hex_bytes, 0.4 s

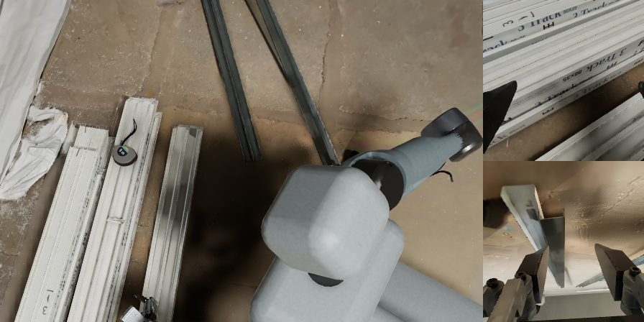R 279 1776 798, -25 66 70, -94 0 -33, 44. L -318 1608 307, -64 57 51, 62 0 78, 101. Camera 1836, 0 91 42, 100 0 0

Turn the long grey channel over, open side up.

87C79683A8267D881D91B800800800800800800000
